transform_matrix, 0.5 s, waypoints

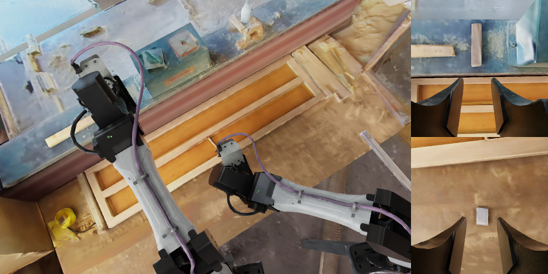R 292 156 47, 56 16 -82, 25 -97 -1, 40. L 495 424 282, 77 28 -58, 34 -94 0, 38. Camera 135 205 899, 34 1 -94, -18 -98 -8
right matrix: 0.792 0.254 0.555 0.292 0.201 -0.967 0.156 0.156 0.576 -0.012 -0.817 0.047; gripper: 0.040
left matrix: 0.544 0.337 0.769 0.495 0.193 -0.942 0.276 0.424 0.817 -0.002 -0.577 0.282; gripper: 0.038

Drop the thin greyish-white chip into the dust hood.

right matrix: 0.797 0.261 0.544 0.287 0.220 -0.965 0.141 0.153 0.562 0.007 -0.827 0.018; gripper: 0.041
left matrix: 0.547 0.334 0.768 0.495 0.193 -0.943 0.272 0.424 0.814 0.000 -0.580 0.282; gripper: 0.039
